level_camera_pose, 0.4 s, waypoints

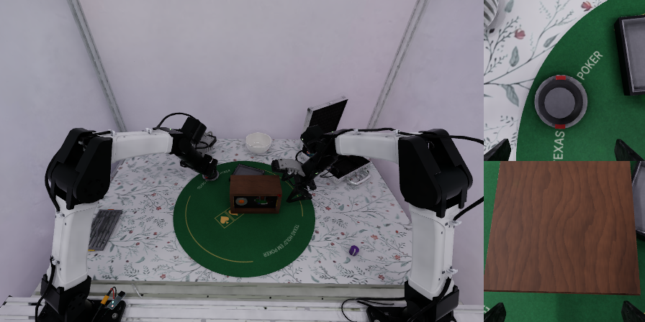R 152 575 529, -57 82 0, -4 -2 100, 95. L -143 579 639, 23 86 45, 88 1 -47, 84. Camera 655, 0 65 76, 100 0 0
R538644382443582500496498600095 L464645410523586545588501453084

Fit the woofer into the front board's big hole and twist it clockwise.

R538644382443582499496498600095 L465651413523587545589500454084
